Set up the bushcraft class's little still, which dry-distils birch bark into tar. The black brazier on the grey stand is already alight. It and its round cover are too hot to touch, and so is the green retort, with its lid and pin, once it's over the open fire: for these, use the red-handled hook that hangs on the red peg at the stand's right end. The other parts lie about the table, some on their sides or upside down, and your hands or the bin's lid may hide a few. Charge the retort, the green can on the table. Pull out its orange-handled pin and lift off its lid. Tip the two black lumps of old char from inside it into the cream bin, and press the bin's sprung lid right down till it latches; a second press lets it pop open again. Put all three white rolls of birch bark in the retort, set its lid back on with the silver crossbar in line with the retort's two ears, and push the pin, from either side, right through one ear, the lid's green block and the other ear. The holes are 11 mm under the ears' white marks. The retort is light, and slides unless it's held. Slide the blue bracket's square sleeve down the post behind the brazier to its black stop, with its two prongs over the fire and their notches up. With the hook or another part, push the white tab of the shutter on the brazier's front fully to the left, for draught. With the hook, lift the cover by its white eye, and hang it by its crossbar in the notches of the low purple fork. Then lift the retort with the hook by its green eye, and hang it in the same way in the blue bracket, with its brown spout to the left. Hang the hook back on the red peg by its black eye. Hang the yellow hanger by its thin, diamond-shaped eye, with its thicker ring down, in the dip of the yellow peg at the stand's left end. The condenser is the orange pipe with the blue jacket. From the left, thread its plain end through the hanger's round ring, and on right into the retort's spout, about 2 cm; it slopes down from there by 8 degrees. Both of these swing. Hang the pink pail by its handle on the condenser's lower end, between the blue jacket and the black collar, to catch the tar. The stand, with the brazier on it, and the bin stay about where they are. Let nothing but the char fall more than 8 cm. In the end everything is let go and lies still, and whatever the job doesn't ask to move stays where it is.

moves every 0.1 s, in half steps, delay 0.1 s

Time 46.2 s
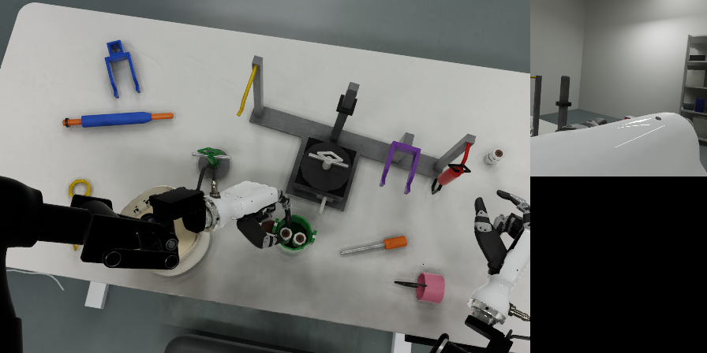C575 R586691295466474590594490533025e573694175 L509724287565560453545520587025e417644281

hold
hold
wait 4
R509510505494490501500 L500482500
R518520510488482504500 L500462500
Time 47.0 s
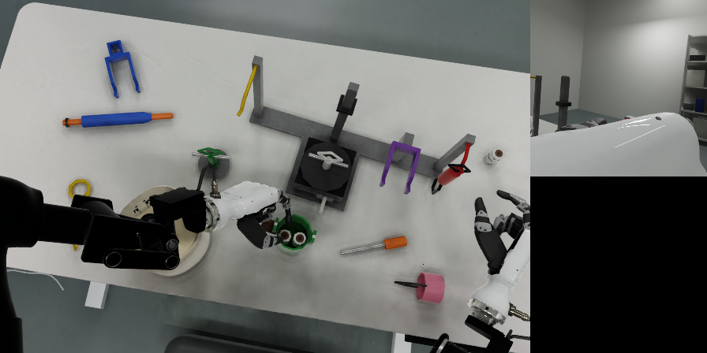C575 R586692296463475590593493536025e576693176 L509723287565560453545520587025e416642281

R537534517475472498515e551468505 L490448514
R548544525467462497515e574452519 L479448525
R564552535456462488508 L453446549502496502500
R577554543450464477500 L433444567505494503500
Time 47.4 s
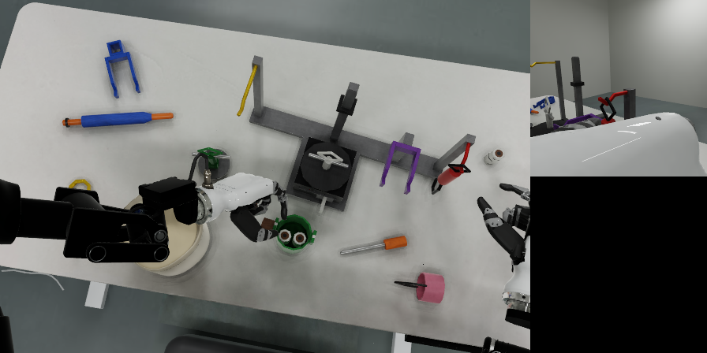C575 R594704300441497581581506559036e587685181 L504713291564560453545521587025e410635279

R585552552449478467500 L414450577507488505500
R588552560450492461500 L406458577507484507500
R572542564464506465500 L399464570509480509500
R558536566475516469500 L395468566512476510500
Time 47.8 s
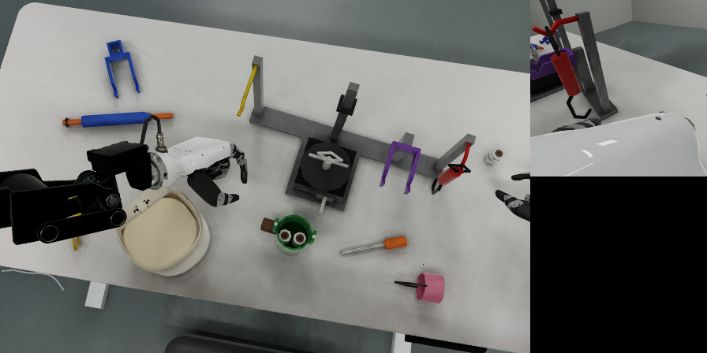C575 R612722310442545569579510560036e597677200 L483704308565567465532517593025e397626271

R530532552485516480500 L392472561512472514500
R517518544494514487500 L391472559515470516500
R505510523497506494500 L394468560517468518500
R498498510 L396466560517466520500
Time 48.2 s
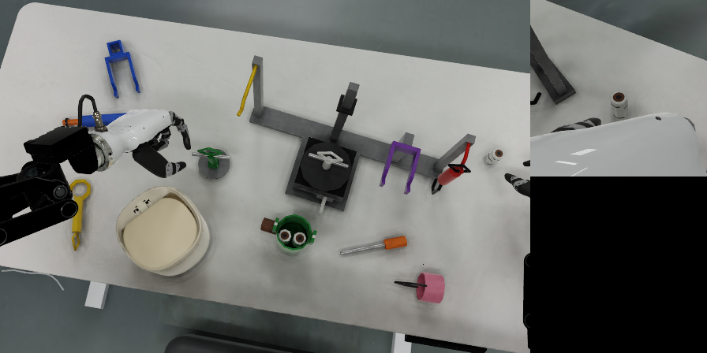C575 R615726316452553569584507554036e596678209 L463699319562577484511511599025e389621264

R501496504 L410466558517468520500
L419468556517468518500
L442476545514476514500
L461484534510482511500
